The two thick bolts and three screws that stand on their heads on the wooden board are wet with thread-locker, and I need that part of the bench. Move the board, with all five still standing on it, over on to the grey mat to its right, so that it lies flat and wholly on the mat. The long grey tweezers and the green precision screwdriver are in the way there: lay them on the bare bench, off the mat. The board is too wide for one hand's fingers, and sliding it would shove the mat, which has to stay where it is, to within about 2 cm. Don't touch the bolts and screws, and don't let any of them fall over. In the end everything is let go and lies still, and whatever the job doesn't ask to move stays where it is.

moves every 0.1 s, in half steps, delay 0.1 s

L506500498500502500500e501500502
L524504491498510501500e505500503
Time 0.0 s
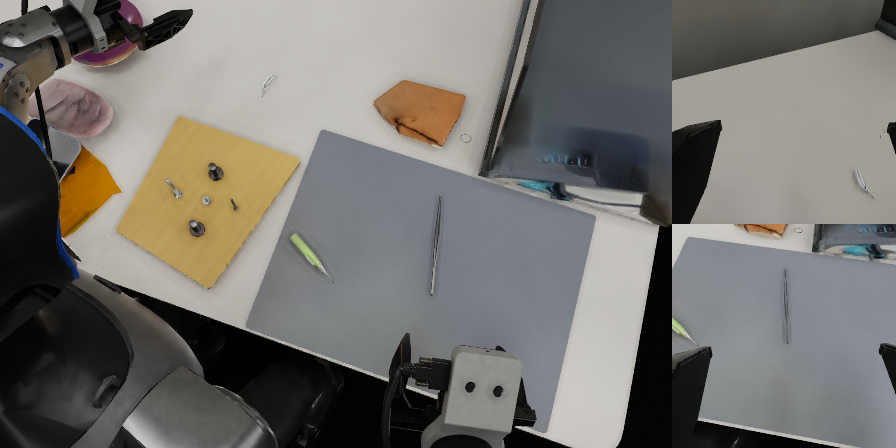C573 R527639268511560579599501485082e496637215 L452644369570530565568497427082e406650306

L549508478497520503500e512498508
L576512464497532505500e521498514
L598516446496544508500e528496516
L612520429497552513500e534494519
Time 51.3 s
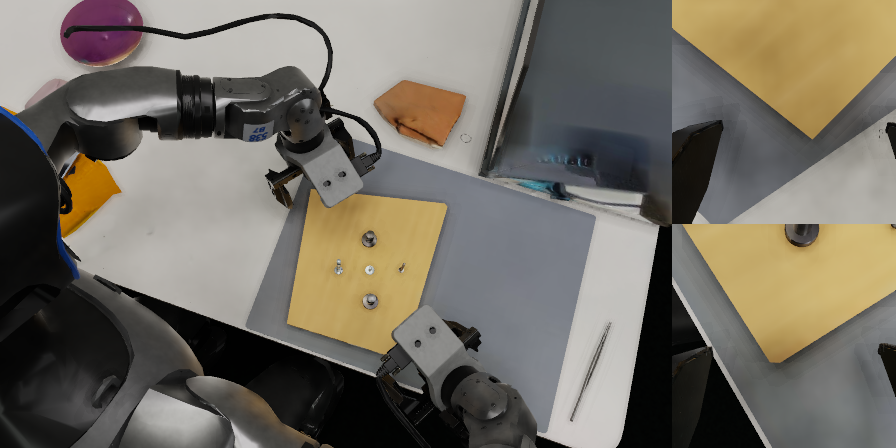C573 R521679269463582543576500565081e520604230 L494680320513597478415499447081e445624319

R509478492 L502474499
R509474492 L502470499
R511466491 L503462500
R509476492 L503474500
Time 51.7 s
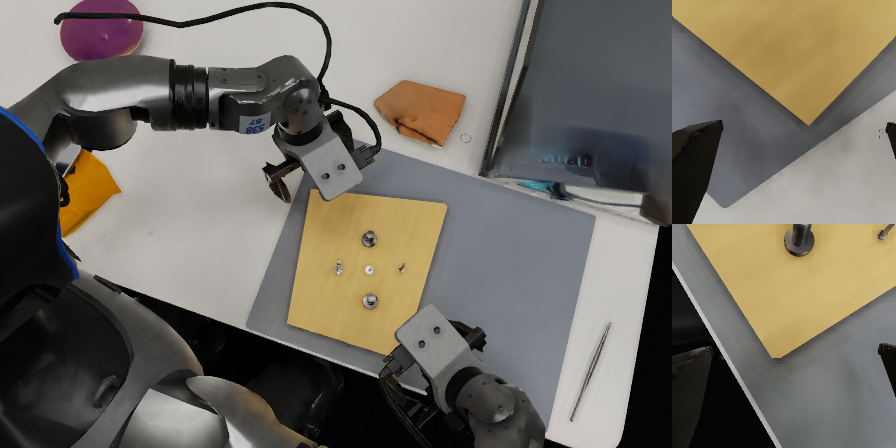C573 R521674269463582543576500565081e520600230 L493675320513597478415499447081e444621320

R511482494 L504478499
R509482495 L503480500
R511486494 L503482500
R511492494 L503490500
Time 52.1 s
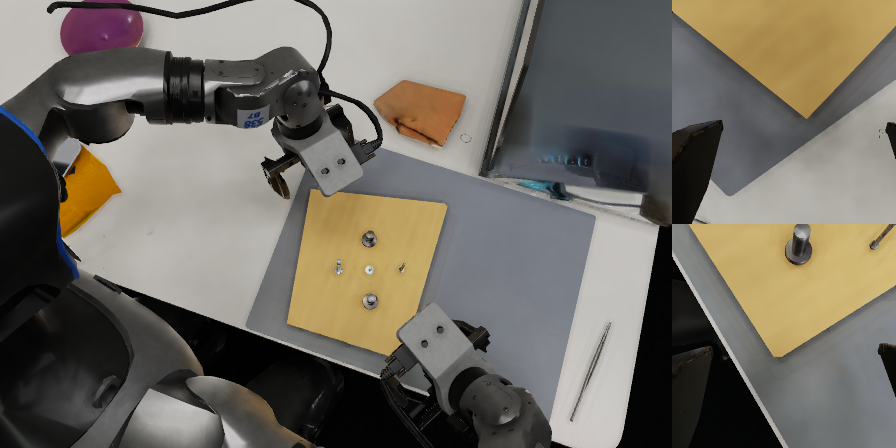C573 R521671268463582543576500565081e519597229 L493672320513597478415499447081e444620321

R512498496 L504494499
R512498496 L504494502
R511498494 L504494502
R509498495 L504494502
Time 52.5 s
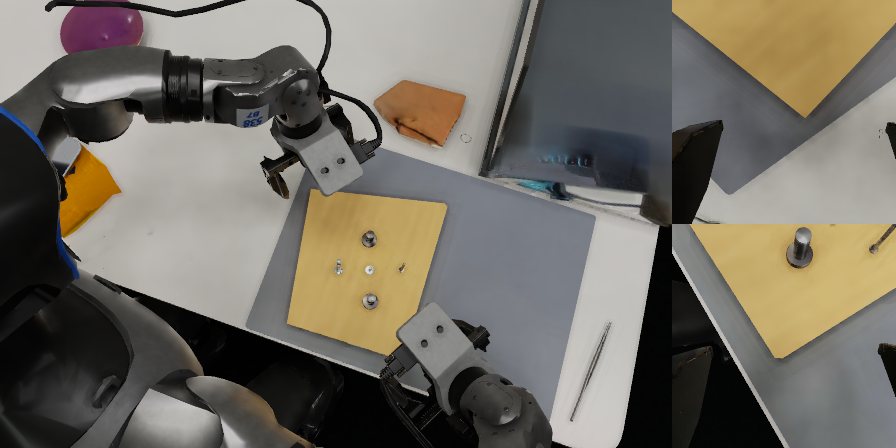C573 R520670268463582543576500565081e519597229 L493672320513597478415499447081e444619321

R511498494 L504494502
R512498496 L504494502
R513498494 L503496500
R513498494
R513498494
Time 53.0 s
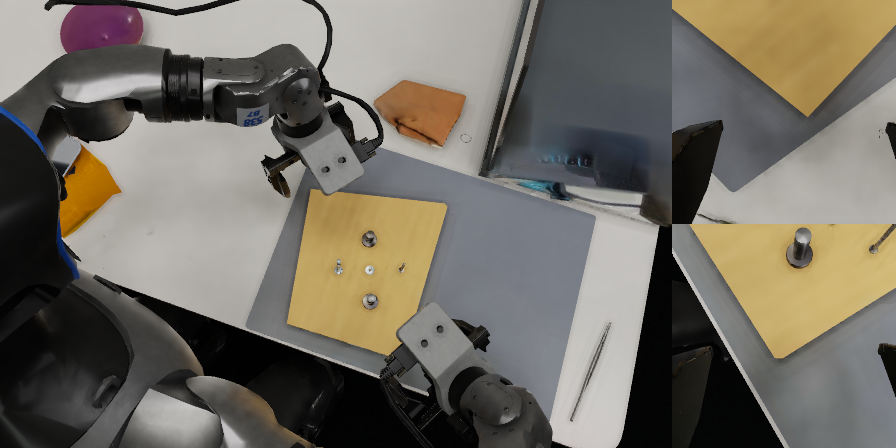C573 R520670268463582543576500565081e519597229 L494671320513597478415499447081e444619321

R511498494
R511498494
R509500495
R507500497
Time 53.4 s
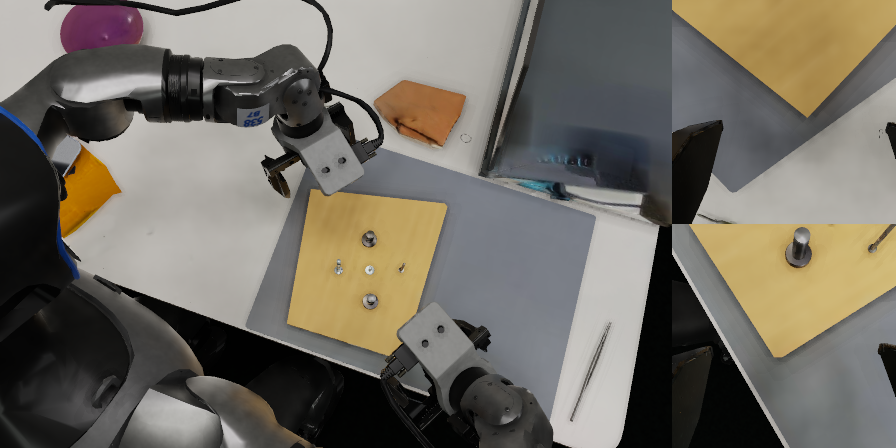C573 R521670268463582543576500565081e519596229 L494671320513597478415500447081e444619321

R507500497
R506500495
R506500495
R509500495
